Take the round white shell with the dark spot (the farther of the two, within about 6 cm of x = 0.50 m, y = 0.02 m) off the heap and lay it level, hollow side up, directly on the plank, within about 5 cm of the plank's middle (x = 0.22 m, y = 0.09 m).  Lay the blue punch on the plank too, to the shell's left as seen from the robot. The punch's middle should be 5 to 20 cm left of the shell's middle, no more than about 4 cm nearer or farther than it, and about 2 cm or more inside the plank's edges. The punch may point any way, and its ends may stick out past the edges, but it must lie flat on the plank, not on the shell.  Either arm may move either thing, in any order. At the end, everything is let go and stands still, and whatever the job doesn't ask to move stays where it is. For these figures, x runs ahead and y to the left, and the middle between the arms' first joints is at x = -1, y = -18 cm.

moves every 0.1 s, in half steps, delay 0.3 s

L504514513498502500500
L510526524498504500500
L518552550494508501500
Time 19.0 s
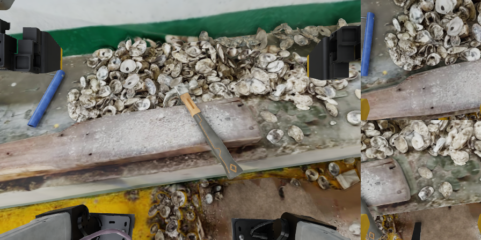C563 R567562306500589545600500500094 L432560312501588547600502495094

L527570566492512501500
L533590581490514500492
L536600585488514500492
L537604588486516502493
L537604588486516502500
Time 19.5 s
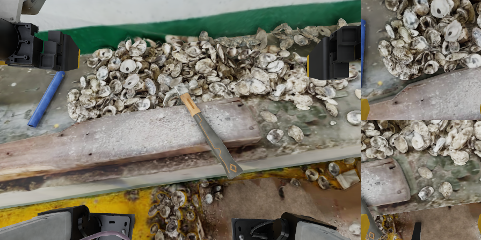C563 R567562306500589545600500500094 L435569321503589546599502489092

L537604590487516502494
L537602590489518502495
L537594588489518502495
L537582590493518503500
L532556587500518502500
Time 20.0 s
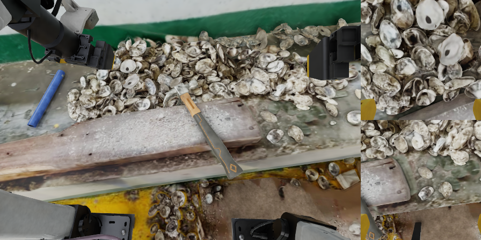C563 R567562306500589545600500500094 L441590339507592538598500480082

L529540578504516501500
L522522563506512501500
L519512552506510499500
L516498537506508499500
L511488528506508499500
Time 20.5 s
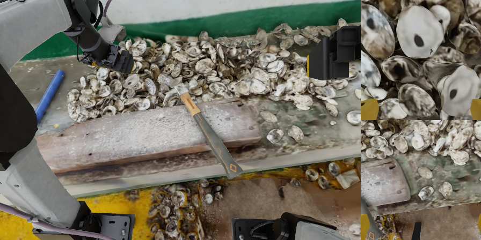C563 R567562306500589545600500500094 L447612354509596526596499471078

L510484522508506499500
L511484518506506499500
L509486516506504499500
L509486516506504499500
L509486516506504499500
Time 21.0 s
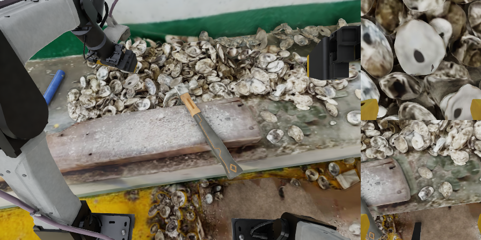C563 R567562306500589545600500500094 L448615358509596526595499468078

L509486516506504499500
L509486516506504499500
L509486516506504499500
L507488516504504499500
L504492511
L503498505
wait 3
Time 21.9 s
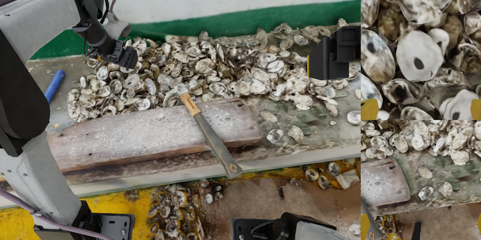C563 R567562306500589545600500500094 L449613360510595529594501467078

hold
hold
hold
hold
hold
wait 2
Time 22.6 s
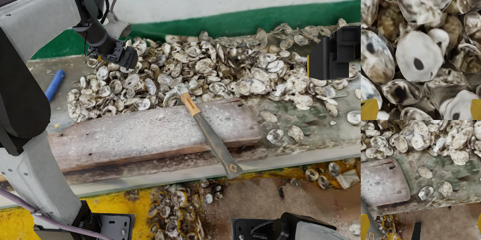C563 R567562306500589545600500500094 L449613360510595528594500467078

hold
L502516511500510500500
L506530523500518500500
L508548534498530502500
L509556540498536502500
L506550536500528500500
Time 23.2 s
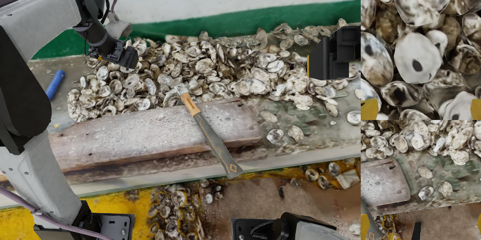C563 R567562306500589545600500500094 L450614361511595528593500464078

L503542529502518500500
L500530524502510500500
L499524528504504499500
L497514520
L496508511
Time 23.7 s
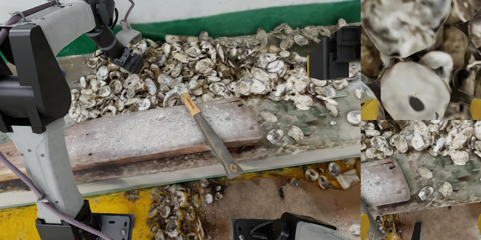C563 R567562306500589545600500500094 L452625367515596523587498450078

L495504505
L495504505
L495504505
L495504505
L495504505
L496504501
hold
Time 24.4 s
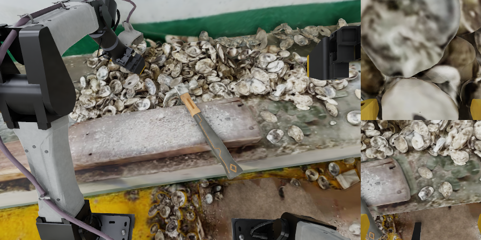C563 R567562306500589545600500500094 L452627370516596524585499448078

hold
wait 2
L498502498500500502495
L498502498500500502495
L499502496498500502492
L499502496498500502492
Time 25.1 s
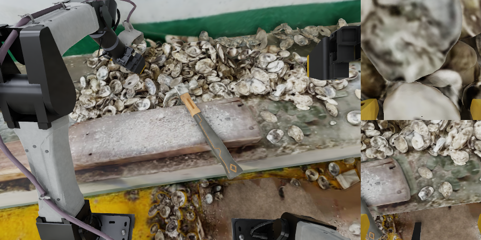C563 R567562306500589545600500500094 L453627370516596525585499448077

L498502498498500502492
L498502498498500502492
L498502498500500502492
L498500498500500502492
L496500497500500502492
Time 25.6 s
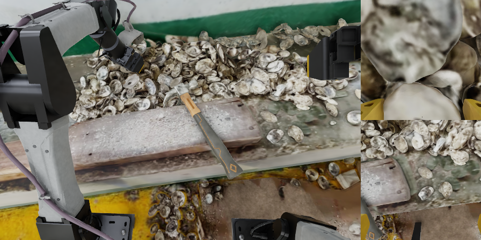C563 R567562306500589545600500500094 L453628370516596525585499448063

L496500497500498502495
L496500497500498502495
L498484489500498502506
L497468483
L496428479506498501500
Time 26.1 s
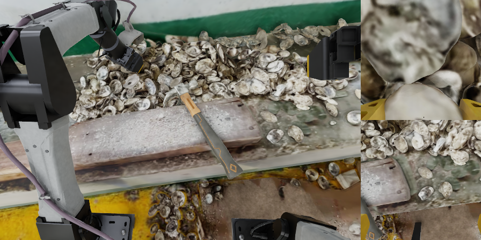C563 R567562306500589545600500500094 L453628370516596525585499448059

L496388477512498500500
L490356452518498501500
L484342428522500500500
L475382386514500500500
L466430360504498501500
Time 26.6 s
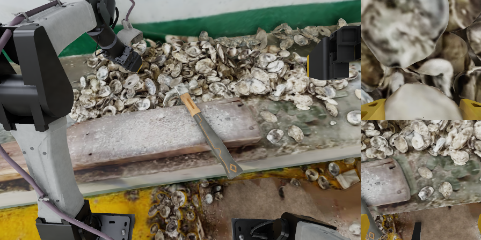C563 R567562306500589545600500500094 L453622368516596524585499448059

L457472348
L455484348496498501500
L457482348
L461478349500500500500
L463484349498500500500
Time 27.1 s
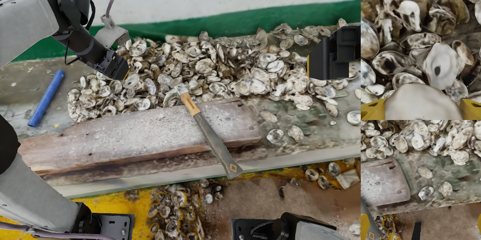C563 R567562306500589545600500500094 L448607343516595528585501448059

L465492354
L471514375498502500500
L478532393
L488556427
L492568452
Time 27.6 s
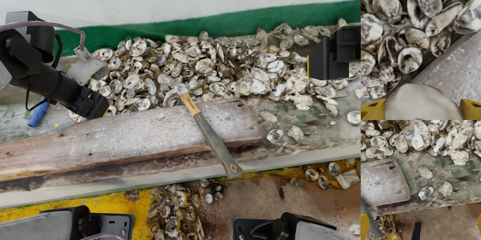C563 R567562306500589545600500500094 L441605314516595526586500449059

L497560471
L497550473
L497534481
L496530485
L498520487
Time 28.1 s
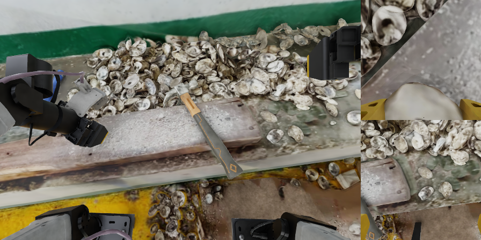C563 R567562306500589545600500500094 L439616303516596525585499447059

L498512487
L498506487
L498506487
L498506487
L498506487
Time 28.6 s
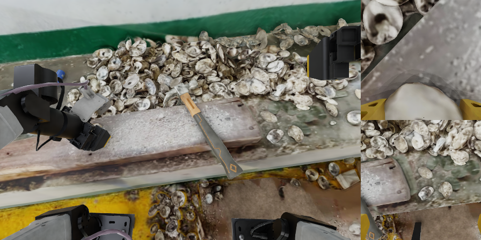C563 R567562306500589545600500500094 L439620302516595526584500446059

L498506487
L498506487
L498502489
L499498496
L498496498
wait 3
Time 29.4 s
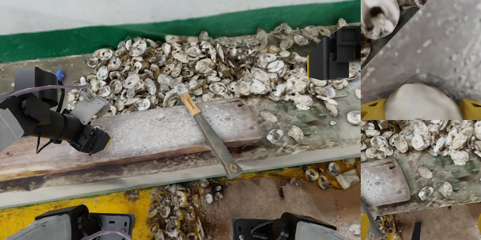C563 R567562306500589545600500500094 L439621301517596524585499447059

hold
hold
hold
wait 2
L500500500498500502517
L500500500498500502517
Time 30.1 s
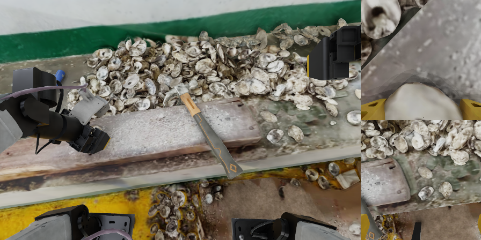C563 R567562306500589545600500500094 L438621301516595525585499447059

L500500500498500502510
hold
hold
hold
L500480502
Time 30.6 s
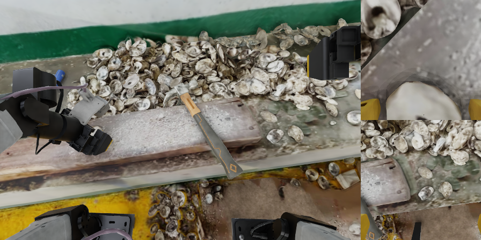C563 R567562306500589545600500500094 L438621301517595525585499447075

L499462504
L489420516
L481386527510498504500
L443392549511488504496
L402414564511476506500
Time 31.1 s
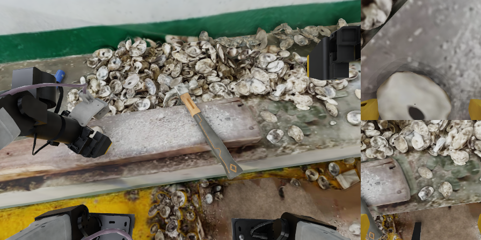C563 R567562306500589545600500500094 L439619298517596520585495448075

L374458569503470505492
L367490566497470504494
L363506565495470503492
L360506567497470506494
L366512570497468508492
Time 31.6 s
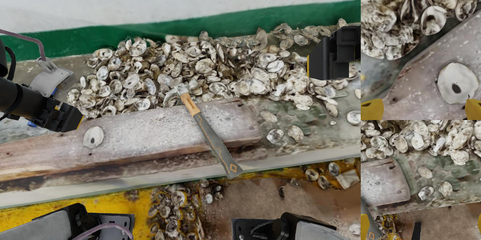C563 R567562306500589545600500500094 L424603308513596524592497461068

L372518569497466508494
L396528563499474506500
L413536558501484506500
L442532543501492504500
L459528536501494504500
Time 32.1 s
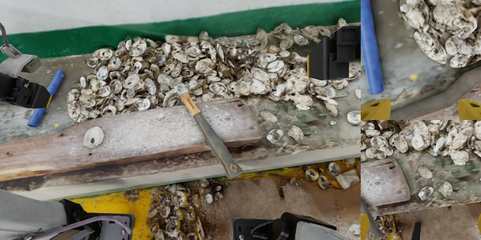C563 R567562306500589545600500500094 L398607321507597522598497481056

L472514521501496504500
L477504514503496505500
L480498511503496505500
L482498511504496503500
L482498509
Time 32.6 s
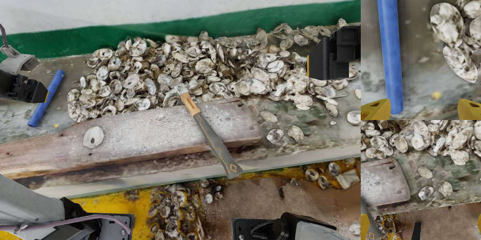C563 R567562306500589545600500500094 L391613327506598521599497485056

L482498509
L482498509
L482498509
L482498509
L486500508
L493500505
L496500501
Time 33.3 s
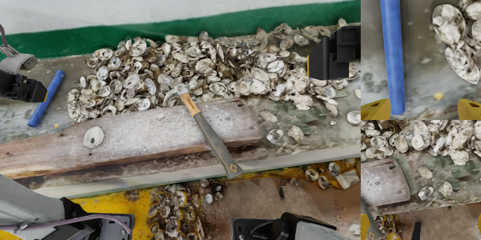C563 R567562306500589545600500500094 L390613328505597522599498485056

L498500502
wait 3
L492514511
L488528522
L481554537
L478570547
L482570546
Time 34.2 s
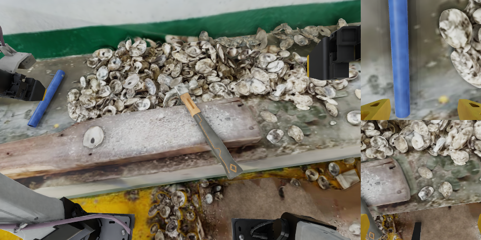C563 R567562306500589545600500500094 L388614330504597523599499486056

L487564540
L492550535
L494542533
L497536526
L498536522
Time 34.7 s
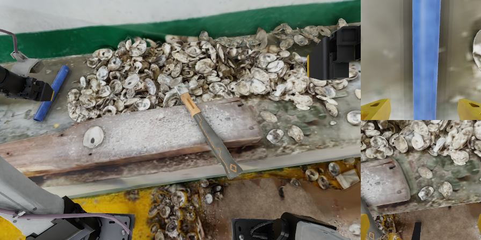C563 R567562306500589545600500500094 L382628338504597523599498488056

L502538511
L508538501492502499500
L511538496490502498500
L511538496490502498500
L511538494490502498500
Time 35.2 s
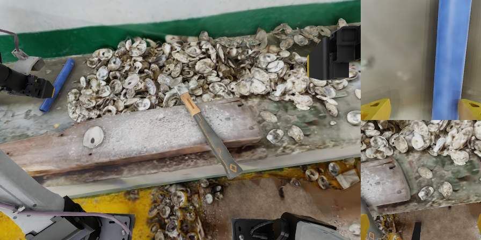C563 R567562306500589545600500500094 L380630343503596526599500488056

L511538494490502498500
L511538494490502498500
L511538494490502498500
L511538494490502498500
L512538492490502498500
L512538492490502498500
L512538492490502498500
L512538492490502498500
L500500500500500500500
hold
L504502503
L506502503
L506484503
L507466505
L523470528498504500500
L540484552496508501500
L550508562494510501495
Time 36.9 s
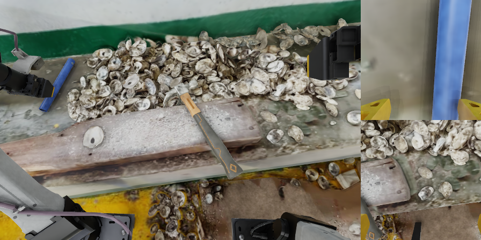C563 R567562306500589545600500500094 L379629343503596526599500488056

L562534562488512498495
L547544543488508498500
L525546529492504499500
L513540517
L508536514
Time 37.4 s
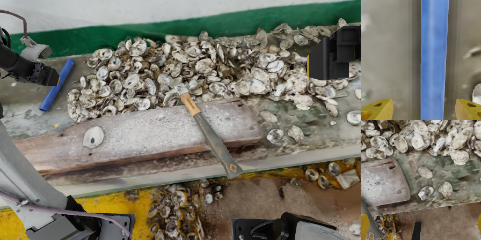C563 R567562306500589545600500500094 L385628353505597524599499483052

L507524509
L507512505
L507504505
L509502506
L509504506
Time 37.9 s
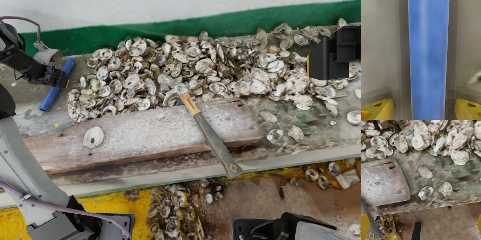C563 R567562306500589545600500500094 L386635356506597522599498483052

L510504504
L510504504
L510504504
L510504504
L510504504
L506504503
L506504503
L508504503
L508502501
L508502501
L506502501
L506502501
L506502501
L506502501
L506502501
L506502501500502500494
L506502501500500500494
L504502499500500500488
L503502496500500500488
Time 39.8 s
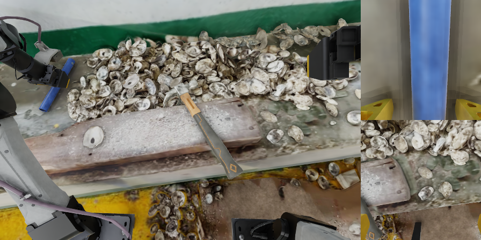C563 R567562306500589545600500500094 L386635356505598522598499483050

L503502496498500500488
L503502494498500500488
L503502494498500500488
L503502492498500500488
L501502492498500500488
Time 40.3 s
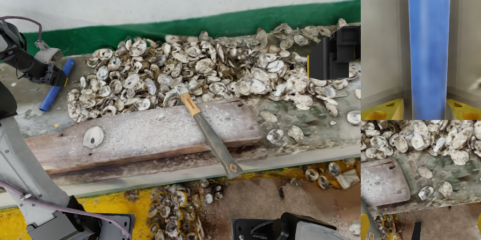C563 R567562306500589545600500500094 L386635357505597523598500482030

L501502492498500500494
L501502492498500500494
L504482490498500500494
L504460489498500500504
L504412487
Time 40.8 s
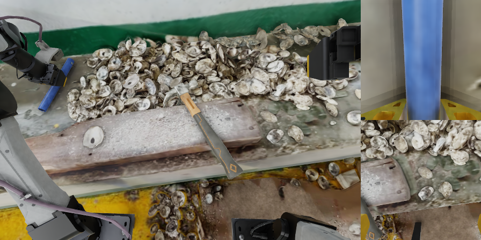C563 R567562306500589545600500500094 L386635357505597523598500482024

L504364490
L506334477510498504500
L513322460517498507500
L532360410515496507500
L547408372511494506500
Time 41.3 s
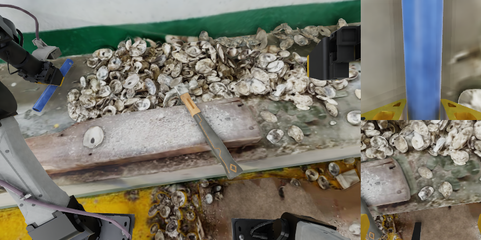C563 R567562306500589545600500500094 L389627353508599515598495483024

L557456346506494503500
L555482339502492500500
L549488336502490500500
L547488338504488501500
L544492351506490503500
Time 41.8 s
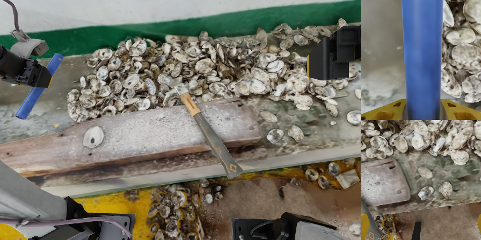C563 R567562306500589545600500500094 L399609333505598520599498483024

L542500363506492503500
L529532404504494501500
L517558436
L510564465
L509556473
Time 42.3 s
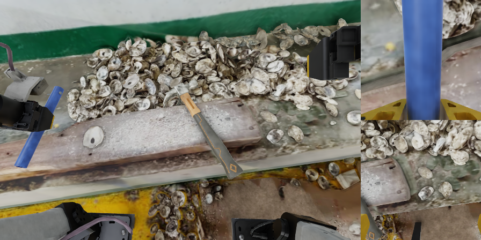C563 R567562306500589545600500500094 L409609302503598521600499490024

L505540485
L503536484
L505524485
L505516485
L502510486
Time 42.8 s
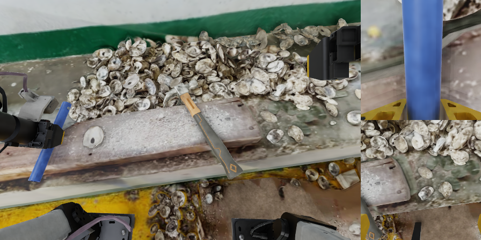C563 R567562306500589545600500500094 L410620298502597523600500491024

L502508486
L504508487
L504508489
L504508489
L504508487
L504508489
L504508489
L504508489
L504508489
L504508489
L502506490
L503502494
L503500494
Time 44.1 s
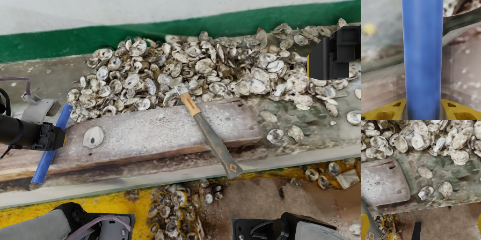C563 R567562306500589545600500500094 L410622297502598522600500491024

L503500494
L503500496
L503500496
L503500496
L503500496
L503500496
L503500494
L503500496
L503500496
L503500496
L503500496
L503500496500502500527
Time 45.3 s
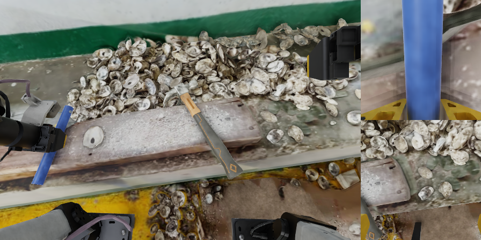C563 R567562306500589545600500500094 L410622297503597522600499491024

L501500496500502500527
L500498498500500500515
hold
hold
hold
L503482496
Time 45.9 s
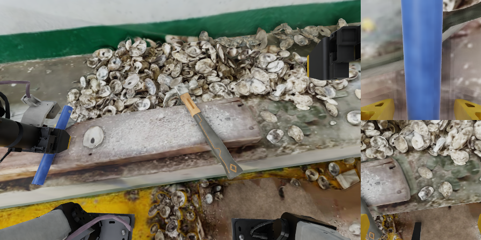C563 R567562306500589545600500500094 L410622296503597522600500491050

L501464492
L497424493504500503508
L485388505509500506508
L476360520515502509523
L477356524515502509519
L482372523513502508521
L484388522513502508513
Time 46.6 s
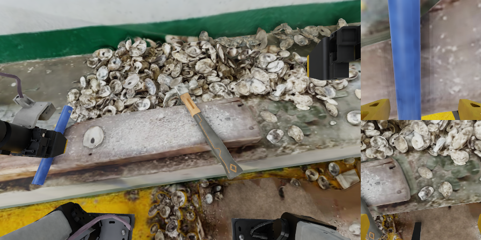C563 R567562306500589545600500500094 L413613291506598517600495492062

L487414518511500508512
L487434516509500506506
L489458514508500503500
L489474514506500503500
L491482515
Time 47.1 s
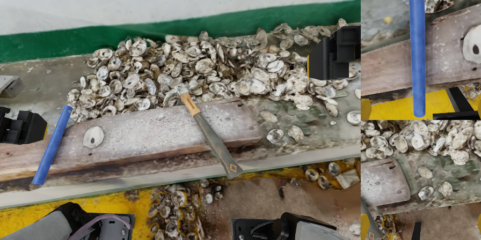C563 R567562306500589545600500500094 L411592292504598520600498491091

L491484515
L491484515
L491484515
L491484515
L491484515
L491484515
L491484515
L494490511
L497494506
L497498504
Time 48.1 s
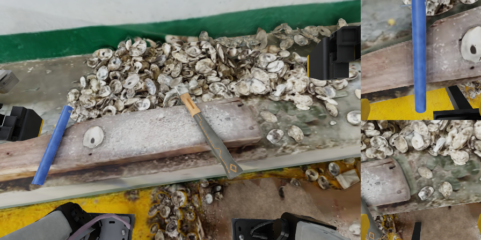C563 R567562306500589545600500500094 L411589292504598521600498491093

L497498504
L499498504
L499498504
L497496504
L499496504
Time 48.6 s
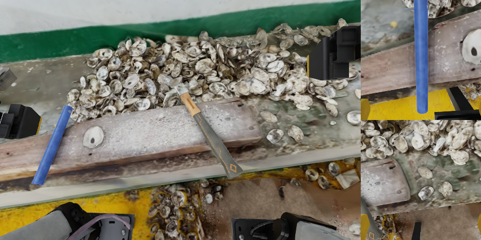C563 R567562306500589545600500500094 L410588293503598522600499491093

L499498504
hold
hold
hold
hold
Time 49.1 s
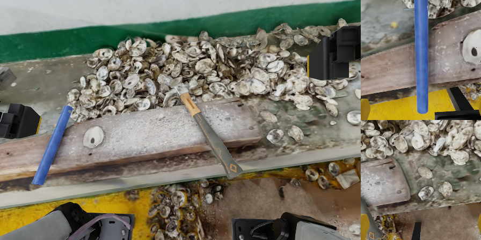C563 R567562306500589545600500500094 L410588293503598522600499491093

hold
hold
hold
hold
hold
